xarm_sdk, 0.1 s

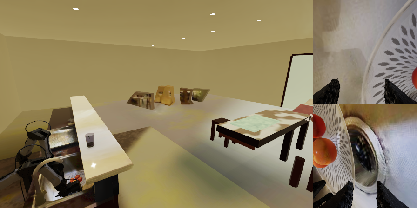R 407 17 -152, -8 75 -66, 2 -66 -75, 27. L 286 158 -149, 26 13 -96, 96 11 28, 49. Camera 849 -1144 848, 23 94 -24, 97 -24 0
right.set_servo_cartesian([406.6, 17.3, -152.0, -131.0, 2.1, 3.9])
right.set_gripper_position(245)
left.set_servo_cartesian([286.5, 157.7, -148.7, 163.9, -5.8, 98.0])
left.set_gripper_position(442)

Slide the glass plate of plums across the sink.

right.set_servo_cartesian([412.5, 19.1, -145.5, -128.9, 0.9, 3.6])
right.set_gripper_position(237)
left.set_servo_cartesian([299.6, 151.0, -145.7, 161.8, -4.8, 98.2])
left.set_gripper_position(445)
